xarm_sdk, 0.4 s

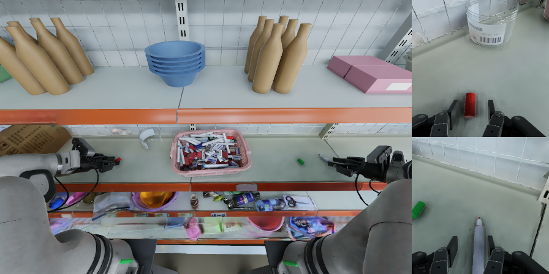R 392 -611 25, 70 44 -56, 53 -85 -1, 45. L 394 463 23, 58 -44 -69, -60 -80 0, 45. Camera -29 2 622, 70 1 -71, 1 -100 -1
right.set_servo_cartesian([391.7, -610.7, 25.3, -178.9, -55.9, 31.0])
right.set_gripper_position(430)
left.set_servo_cartesian([394.5, 462.5, 22.6, -179.8, -46.6, -37.1])
left.set_gripper_position(430)

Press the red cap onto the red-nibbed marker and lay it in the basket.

right.set_servo_cartesian([400.0, -613.8, 15.5, -179.0, -55.8, 30.4])
right.set_gripper_position(432)
left.set_servo_cartesian([400.2, 464.6, 13.7, -179.9, -46.0, -35.7])
left.set_gripper_position(428)
